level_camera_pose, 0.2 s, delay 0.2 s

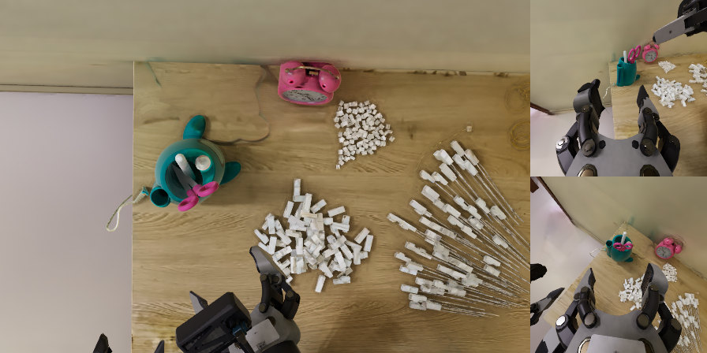R 19 705 -163, -41 61 68, 81 -10 58, 87. L -96 756 -264, 15 18 97, 99 0 -15, 59. Camera 949, 9 99 -7, 100 -9 0
R505676209459561568581490558087 L476689184515518597599500485059

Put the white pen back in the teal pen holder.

done
